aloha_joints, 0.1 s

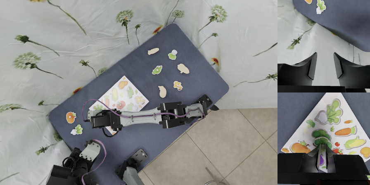R joints 57 133 106 -39 10 5, 299 166 33, 37 24 -90, 74 -66 12, 13. L joints 28 65 72 -73 4 98, 210 390 237, 39 14 -91, -86 -31 -41, 49. Camera 211 25 964, 9 -7 -99, -63 -78 0
[0.491, 1.139, 1.262, -1.268, 0.066, 1.707, 0.57, 0.999, 2.318, 1.852, -0.686, 0.181, 0.091, 0.15]

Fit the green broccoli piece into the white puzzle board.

[0.491, 1.139, 1.262, -1.268, 0.066, 1.707, 0.57, 1.006, 2.323, 1.884, -0.650, 0.234, 0.103, 0.00]
